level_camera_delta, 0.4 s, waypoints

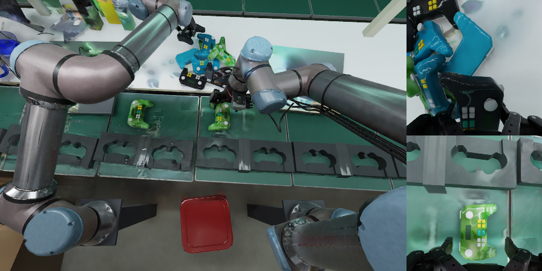R 94 662 355, -16 99 -3, -99 -16 6, 88. L -74 660 768, 37 93 6, -84 30 46, 72. Camera 757, 0 94 33, 100 0 0

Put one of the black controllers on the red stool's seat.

R499501500 L476383397502511503460
